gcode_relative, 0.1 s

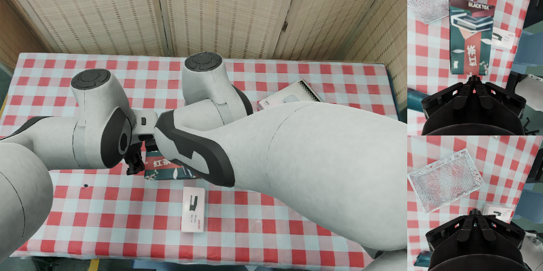R 399 -8 136, -20 -1 -98, -97 -17 19, 1. L 354 171 139, -20 -6 -98, -96 -17 21, 1. Camera 145 -18 869, 38 2 -92, 3 -100 -1

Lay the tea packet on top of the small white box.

T1 G91 G1 X-9.8 Y-5.0 Z0.2 A-0.1 B0.0 C-0.5 S0.0
T2 G91 G1 X-8.1 Y-4.5 Z0.4 A0.0 B-0.1 C-0.6 S0.0
